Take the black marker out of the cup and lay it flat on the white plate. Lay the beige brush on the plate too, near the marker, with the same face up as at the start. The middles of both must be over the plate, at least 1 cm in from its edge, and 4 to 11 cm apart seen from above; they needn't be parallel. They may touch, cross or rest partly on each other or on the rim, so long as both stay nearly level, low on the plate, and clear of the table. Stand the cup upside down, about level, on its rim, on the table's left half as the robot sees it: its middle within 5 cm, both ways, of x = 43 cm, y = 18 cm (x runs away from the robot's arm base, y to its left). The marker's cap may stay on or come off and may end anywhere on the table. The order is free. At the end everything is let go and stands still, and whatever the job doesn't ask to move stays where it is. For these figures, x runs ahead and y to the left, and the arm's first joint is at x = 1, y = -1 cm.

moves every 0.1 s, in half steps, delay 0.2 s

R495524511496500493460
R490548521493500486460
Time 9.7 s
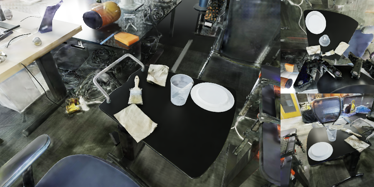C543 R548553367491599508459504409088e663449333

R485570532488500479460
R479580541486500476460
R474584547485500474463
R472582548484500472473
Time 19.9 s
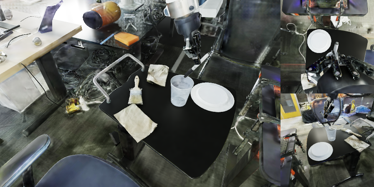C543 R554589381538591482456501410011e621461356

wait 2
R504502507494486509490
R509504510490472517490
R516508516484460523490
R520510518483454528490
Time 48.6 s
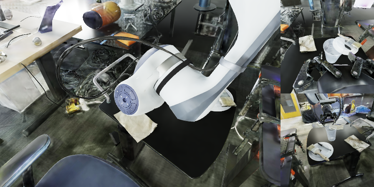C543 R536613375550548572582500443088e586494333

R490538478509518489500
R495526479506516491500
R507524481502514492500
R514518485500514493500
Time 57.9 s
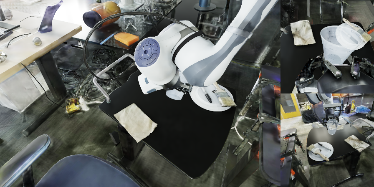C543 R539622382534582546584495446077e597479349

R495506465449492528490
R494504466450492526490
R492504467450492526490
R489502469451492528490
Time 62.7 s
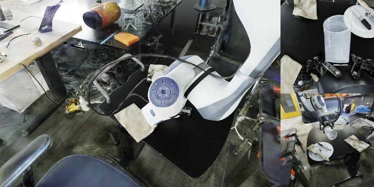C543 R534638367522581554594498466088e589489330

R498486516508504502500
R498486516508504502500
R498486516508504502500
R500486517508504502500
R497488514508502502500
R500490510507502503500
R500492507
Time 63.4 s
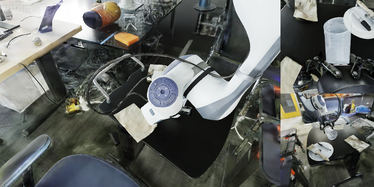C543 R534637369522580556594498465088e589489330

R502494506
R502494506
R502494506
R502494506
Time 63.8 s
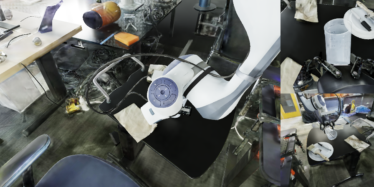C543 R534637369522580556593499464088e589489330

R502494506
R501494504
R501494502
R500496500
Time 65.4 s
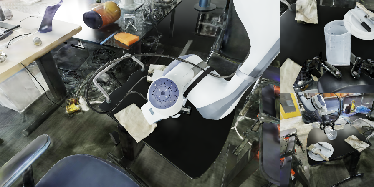C543 R534637370522579558593500464086e589489330

R500498500500500500460
R502498499499500498460
R502498499499500498460
R503476491483496504460
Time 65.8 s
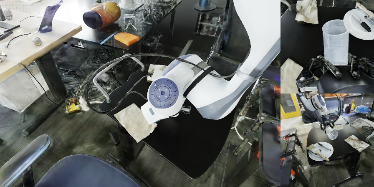C543 R534637370522579558593500464073e590489330

R505454479470490509490
R509442470456486513490
R519436463445482515490
R527438458438482515490
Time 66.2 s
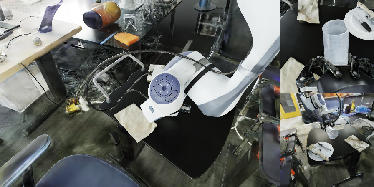C543 R532634369518583553594501467073e592484333

R530442455438482515490
R531450453437482514490
R527456450440482514490
R522464451440480514490
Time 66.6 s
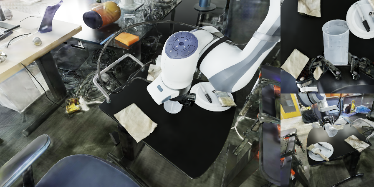C543 R534626364509595529597499474073e601474343

R519468453441480516490
R515472458442480515490
R513472462442482515490
R511476466444482514490
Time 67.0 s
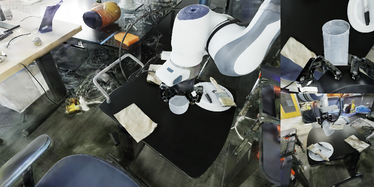C543 R537622357504600500598496483073e609469356

R510478464445482511490
R510486464443482509490
R506490459441482506490
R499492460441484506490
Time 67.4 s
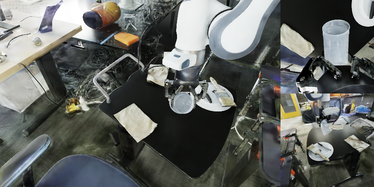C543 R541619353502596474600496492073e616469369

R492490460438484505490
R485488460437486507490
R482488459435486508490
R479486461438488508490
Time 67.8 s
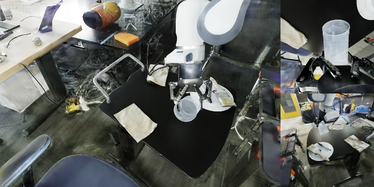C543 R545618348508586450600493502073e619474381

R476486465443492509490
R474486469451494509490
R474484472453494510490
R475480474456494510490
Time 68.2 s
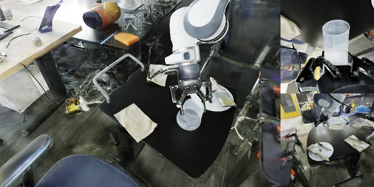C543 R547618344513571431599493511073e620484392

R475480474456496510490
R475480481463498510490
R472482487472500509490
R471482493481502511490
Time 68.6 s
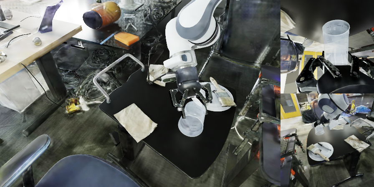C543 R548618340517559421598494516073e620491398

R473482496485504510490
R474482498490504509490
R477482498490504509490
R478482500491504508490
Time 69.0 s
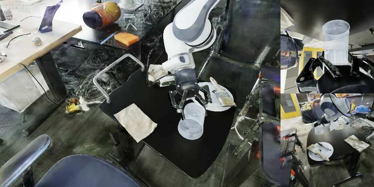C543 R547618339517555418598495517073e620495400

R478482500491504508490
R478482500491504508490
R480482499491504508490
R480482499491504508490
R483486500491504508490
R486488500493504507490
R487490499493504507490
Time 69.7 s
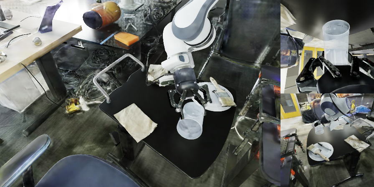C543 R546617339516555418599497517073e620495400

R487490499494502506490
R487490499494502506490
R487490499494502506490
R488492501494502506490
R488492501494502506490
R490492500493502504490
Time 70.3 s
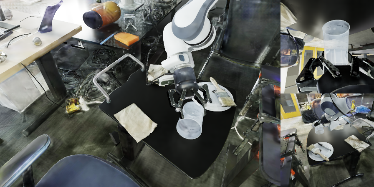C543 R546617339515554417599497517073e620495400

R490494500495502503490
R492494498495502503490
R492494498495502503490
R492494498495502503490
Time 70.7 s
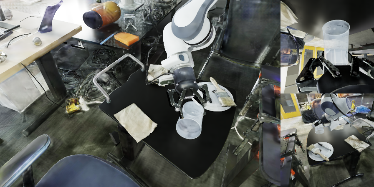C543 R546616339515554417599498517073e620495400

R491494501496502505490
R491494501496502505490
R491494501496502505490
R493494500
R492494498
R493494500
R494496499
R494496499
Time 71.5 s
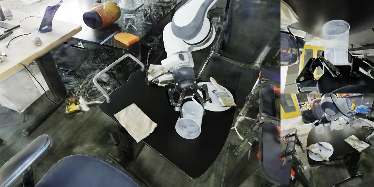C543 R545616339514553417599499516073e620496401

R494496499
R494498499
R494498499
R496498501
R496498501
R496498501
R497498499
R497498499
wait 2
R497512499
R497526499
R497534499
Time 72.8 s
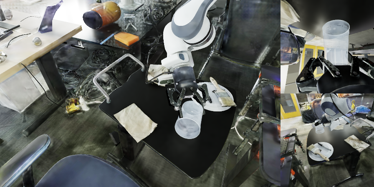C543 R545616339514553416599500516073e620496401

R498540501
R499544506
R499544506
R497538507507500500490
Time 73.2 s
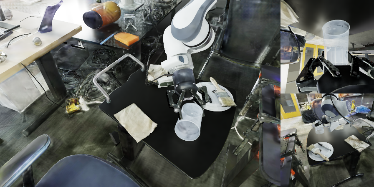C543 R545618338513550414599501515073e620499402

R497532507509498499490
R500526507509498499490
R500524507510498500490
R501522509510498500515
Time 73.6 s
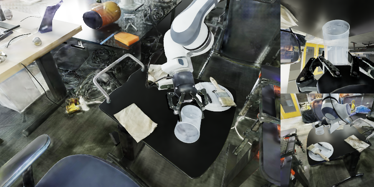C543 R544620338512549414599501514073e620501403

R501522509510498500515
R503522508509496499515
R503522508509496499510
R501502523509496499500
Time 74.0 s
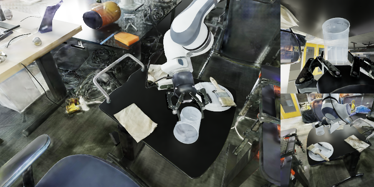C543 R544620338512549414599501514087e620501403

R499482537509496499500
R499464552509496499500
R502446559509496499500
R504436563508496497500
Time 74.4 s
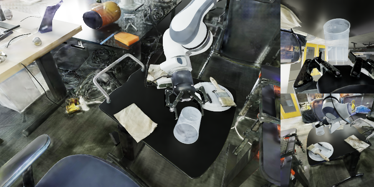C543 R543618341511550414599501514088e620500403

R505432562508496497500
R509452545509498496500
R508474526508498494500
R511490509507498493500
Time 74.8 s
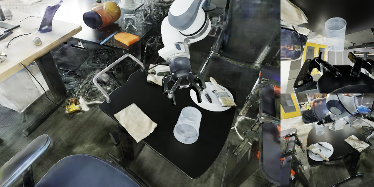C543 R542610348511550414599503515088e623496403

R510498500506498494500
R510500500506500494500
R508502502506500494500
R508502502506500494500
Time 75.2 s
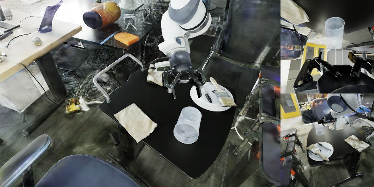C543 R542608351511551415599503515088e624494402

R508502502506500494500
R508502502506500494500
R508502502506500494500
R508502502506498494500
R508502502507498496500
R508502502505498497500
R508502502505498497500
R508502502505498497500
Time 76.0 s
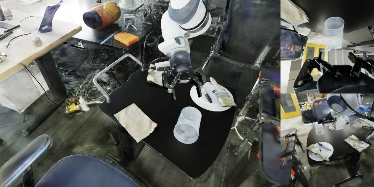C543 R542607350512551415599501514088e624494402

R508502502505498497500
R508502502
R508502502
R508502502
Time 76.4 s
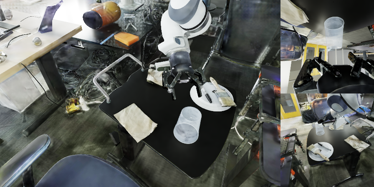C543 R542607350512551415599501514088e624494402

R508504502
R508504502
R507504503
R508504504
R506506506
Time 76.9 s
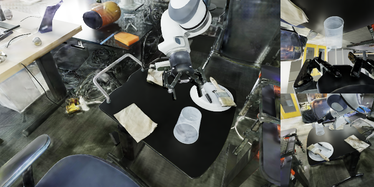C543 R542607350512552415599500514088e624493402

R506506506
R505506504
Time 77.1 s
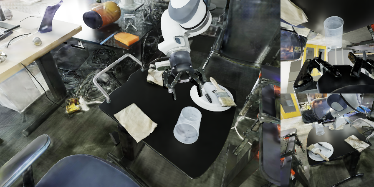C543 R542607350512552415599500515088e624493402

done
